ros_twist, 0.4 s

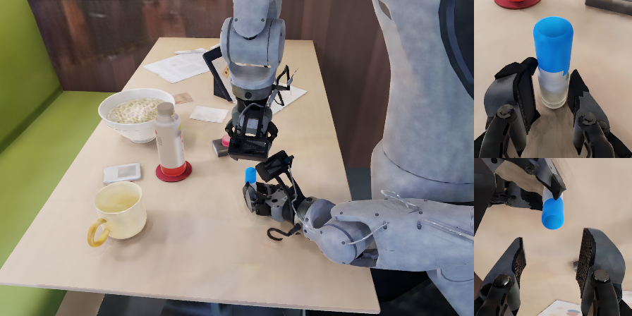R 308 -24 128, 0 0 -100, 99 -15 0, 47. L 302 -19 35, 71 -67 -22, -68 -73 0, 25. Camera 297 596 591, 5 -80 -60, -100 -6 0

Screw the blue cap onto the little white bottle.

right_twist: {linear: {x: 0.000, y: 0.004, z: -0.046}, angular: {x: 0.01, y: 0.00, z: 0.21}}
right_gripper: {position: 0.047}
left_twist: {linear: {x: 0.000, y: 0.000, z: 0.000}, angular: {x: 0.00, y: 0.00, z: 0.00}}
left_gripper: {position: 0.000}
